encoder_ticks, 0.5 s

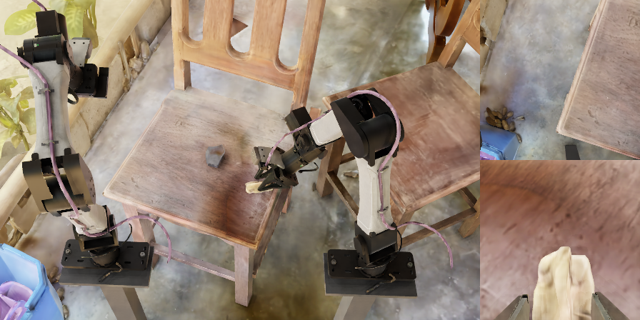R joints 27 111 48 -13 -47 -69, 234 -51 22, -19 72 -66, 97 23 -2, 32. L joints 14 73 90 -79 6 12, 271 358 315, 47 0 -88, 1 -100 0, 90. Camera -549 -28 1199, 59 2 -81, 4 -100 0
2359,3311,2600,1900,1518,1264,32,2203,2881,3068,1151,2120,2179,90

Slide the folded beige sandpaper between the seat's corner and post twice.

2359,3313,2596,1910,1529,1265,32,2203,2881,3068,1151,2120,2179,90
